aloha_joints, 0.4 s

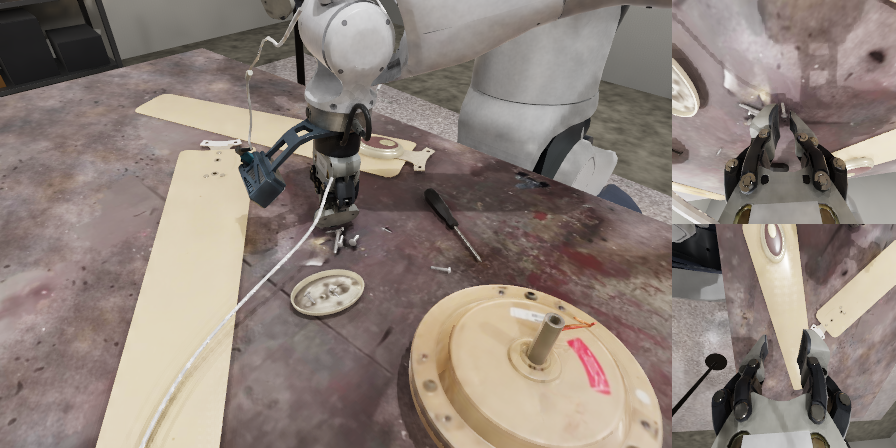R joints -105 63 83 -115 -34 -44 -20, 349 -253 201, 7 41 -91, 97 16 15, 41. L joints 13 -88 8 -50 -7 26 -66, 509 15 13, 8 -3 -100, -34 -94 0, 12. Camera 806 355 384, -51 -57 -65, -74 67 0
[0.229, -1.544, 0.147, -0.879, -0.122, 0.454, -1.158, 0.10, -1.830, 1.098, 1.457, -2.010, -0.592, -0.759, -0.352, 0.33]

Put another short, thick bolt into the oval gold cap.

[0.231, -1.549, 0.147, -0.868, -0.121, 0.448, -1.157, 0.09, -1.830, 1.098, 1.457, -2.010, -0.592, -0.759, -0.352, 0.33]
